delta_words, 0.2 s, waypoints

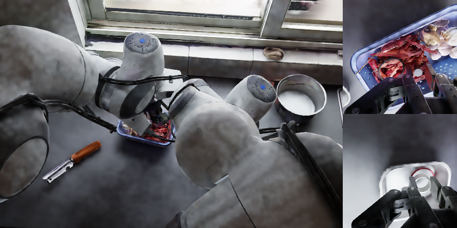R 91 941 413, -25 97 4, -95 -25 16, 25. L -60 916 486, 0 100 -1, -76 1 65, 24. Camera 966, 0 87 49, 100 0 0

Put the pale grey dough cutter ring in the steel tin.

R up 2 near 2 tipaway 0 open 7 L tipaway 1 close 24
